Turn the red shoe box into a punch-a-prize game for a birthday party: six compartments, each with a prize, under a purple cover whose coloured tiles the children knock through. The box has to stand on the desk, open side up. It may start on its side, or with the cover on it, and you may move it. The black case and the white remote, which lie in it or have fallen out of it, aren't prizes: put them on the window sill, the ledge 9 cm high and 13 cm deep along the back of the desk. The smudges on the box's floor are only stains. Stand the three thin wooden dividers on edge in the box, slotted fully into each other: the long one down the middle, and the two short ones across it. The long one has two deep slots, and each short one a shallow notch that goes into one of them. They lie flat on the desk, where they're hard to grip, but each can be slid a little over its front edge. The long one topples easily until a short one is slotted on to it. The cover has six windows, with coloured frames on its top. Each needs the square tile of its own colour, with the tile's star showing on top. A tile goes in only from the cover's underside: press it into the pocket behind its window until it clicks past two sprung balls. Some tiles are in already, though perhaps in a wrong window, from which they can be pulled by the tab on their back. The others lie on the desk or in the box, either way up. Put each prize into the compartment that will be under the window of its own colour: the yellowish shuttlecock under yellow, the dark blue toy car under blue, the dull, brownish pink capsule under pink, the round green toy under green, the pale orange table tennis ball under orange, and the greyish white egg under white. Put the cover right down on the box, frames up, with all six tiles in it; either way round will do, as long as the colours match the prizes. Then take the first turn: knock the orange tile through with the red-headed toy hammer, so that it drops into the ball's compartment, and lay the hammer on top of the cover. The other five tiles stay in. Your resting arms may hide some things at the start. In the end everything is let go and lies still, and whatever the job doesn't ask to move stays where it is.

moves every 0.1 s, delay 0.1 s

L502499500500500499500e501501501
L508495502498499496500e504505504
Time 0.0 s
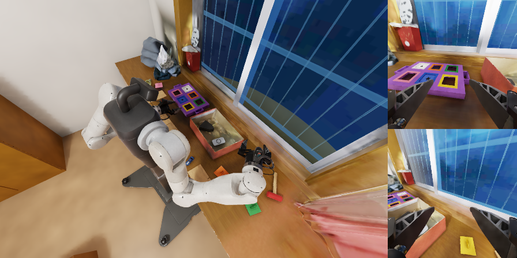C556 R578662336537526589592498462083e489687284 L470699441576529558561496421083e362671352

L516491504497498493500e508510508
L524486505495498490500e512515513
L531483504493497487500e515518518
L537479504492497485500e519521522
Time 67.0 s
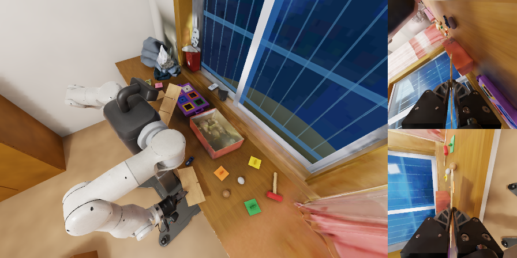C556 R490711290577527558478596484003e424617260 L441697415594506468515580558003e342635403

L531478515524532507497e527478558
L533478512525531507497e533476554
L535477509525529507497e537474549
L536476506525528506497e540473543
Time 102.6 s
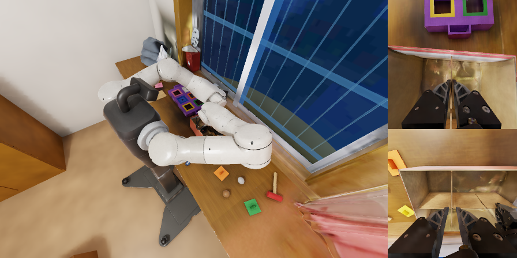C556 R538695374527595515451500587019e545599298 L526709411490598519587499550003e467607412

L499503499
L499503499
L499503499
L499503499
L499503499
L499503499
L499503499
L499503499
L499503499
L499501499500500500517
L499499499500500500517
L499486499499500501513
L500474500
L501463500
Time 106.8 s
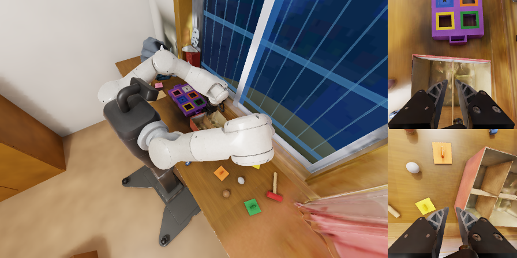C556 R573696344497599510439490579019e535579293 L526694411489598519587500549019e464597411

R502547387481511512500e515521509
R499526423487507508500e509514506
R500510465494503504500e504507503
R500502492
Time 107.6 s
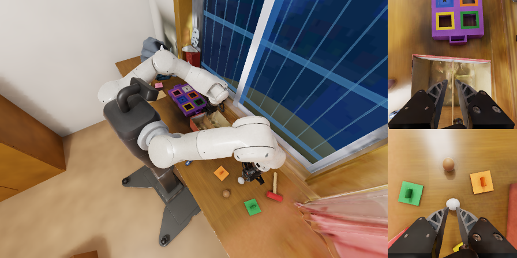C556 R574712307482598490450500587019e540587297 L526694411489598519587500549019e464597411

R498512500500500500540
R497515500500501500528
R498515501500500500509e505507513
R498516500e505507515
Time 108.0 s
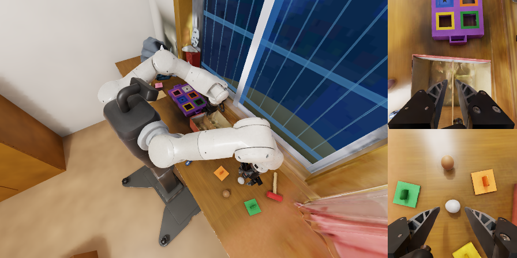C556 R573718307482598490451499587060e541589298 L526694411489598519587500549019e464597411

R499510498
R499510499
R501512502
R500515501
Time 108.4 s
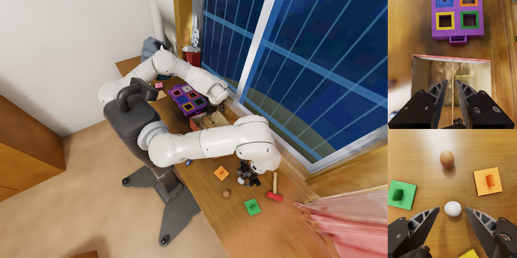C556 R573722307482598490450500587060e543592301 L526694411489598519587500549019e464597411

R500516500
R500516500
R500511500e503507507
R500505500500501500460e501502507
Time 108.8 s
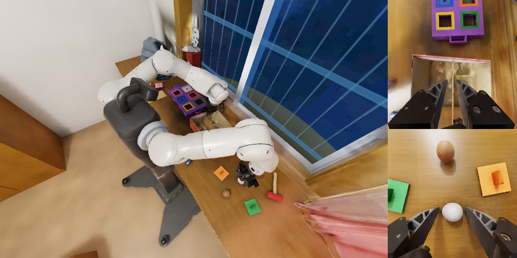C556 R572727307482598490450500587060e545596302 L526694411489598519587500549019e464597411

R501501499500500499460
R501500499500500499460
R500500500500500500460
R500500500500500500460
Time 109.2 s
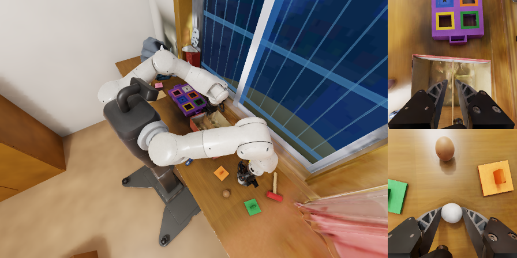C556 R573728307482598490451500587041e545597303 L526694411489598519587500549019e464597411

R500500500500500500460
R500497500
R500493500
R500488500
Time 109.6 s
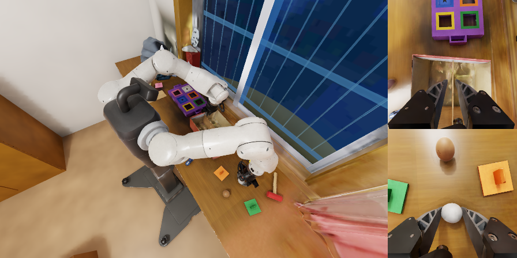C556 R573727307482598490451500587041e545596303 L526694411489598519587500549019e464597411

R500486501
R500485501
R499485501
R499489500
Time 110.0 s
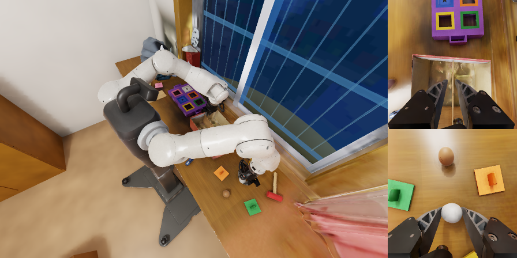C556 R573721307482598490451500587041e543591303 L526694411489598519587500549019e464597411

R500488500
R499486500e495489507
R500485501e494487509
R500485500
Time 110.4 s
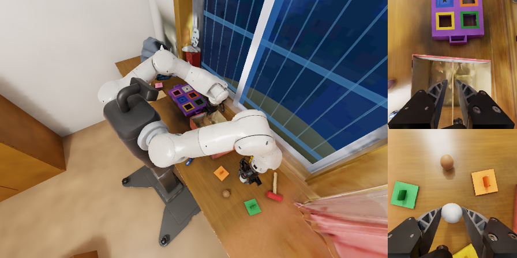C556 R573717307482598490450500587041e541588303 L526694411489598519587500549019e464597411

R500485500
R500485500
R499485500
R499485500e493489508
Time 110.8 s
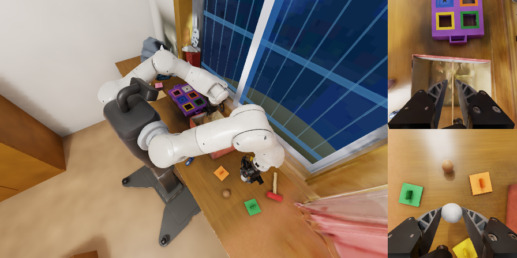C556 R573711307482598490451500587040e539583304 L526694411489598519587500549019e464597411

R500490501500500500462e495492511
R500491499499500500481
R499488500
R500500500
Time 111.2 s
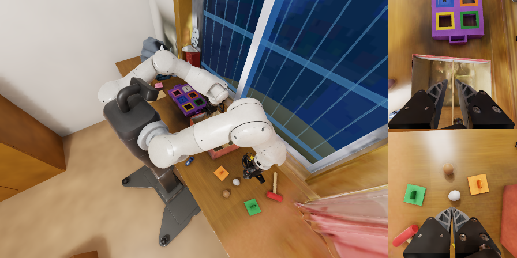C556 R573706307482598489451500587000e537580307 L526694411489598519587500549019e464597411

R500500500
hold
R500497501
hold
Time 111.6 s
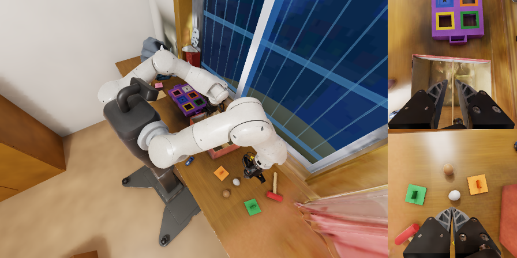C556 R573706307482598489451500587000e536580307 L526694411489598519587500549019e464597411

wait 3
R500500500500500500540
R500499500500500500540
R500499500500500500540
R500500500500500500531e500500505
